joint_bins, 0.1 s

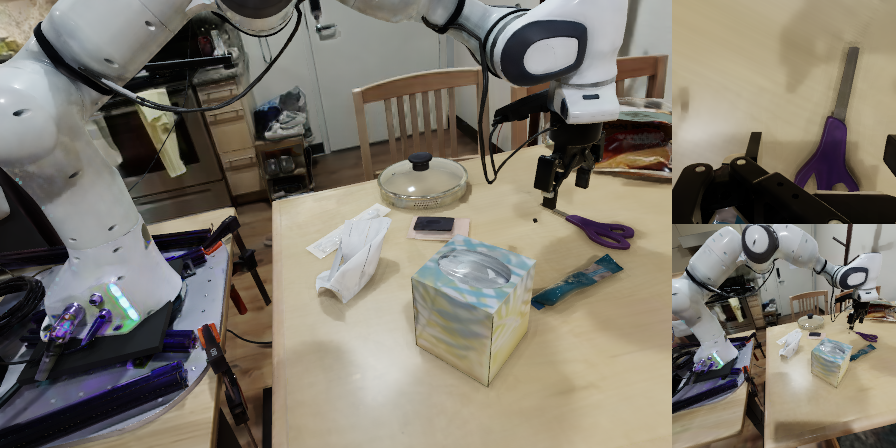R joints 10 61 -17 -65 18 124 60, 768 -12 58, 2 -1 -100, 92 38 1, 88. Camera 316 -590 478, 5 85 -53, 97 -17 -17

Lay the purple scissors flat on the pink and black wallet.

126 134 128 139 128 123 131 255
